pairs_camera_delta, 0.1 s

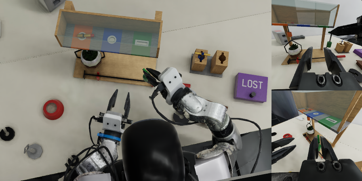R 34 -49 951, -68 -58 45, 70 -68 19, 6. L -37 12 965, 22 -94 26, 97 22 -6, 28. Camera 1085, 0 -27 -96

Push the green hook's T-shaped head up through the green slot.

R: position x=-25 y=+7 z=+0 rotation rx=+0.3 ry=-1.9 rz=-5.3 grip=-6 | L: position x=+2 y=+2 z=+0 rotation rx=-0.1 ry=+0.4 rz=+0.3 grip=+1
